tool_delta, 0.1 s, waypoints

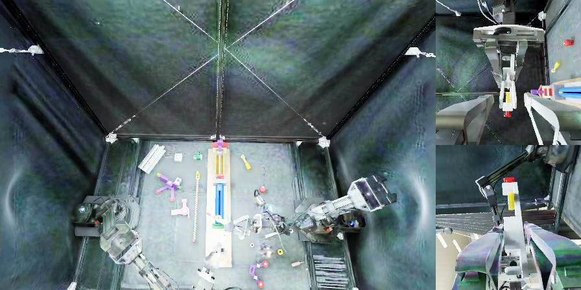R 71 929 137, -100 -1 2, -1 100 -1, 22. L 23 929 64, 50 0 87, 0 100 0, 40. Camera 1216, 2 89 45, 100 -2 0

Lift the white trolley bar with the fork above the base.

R501500500500500500478 L503498514501501499501
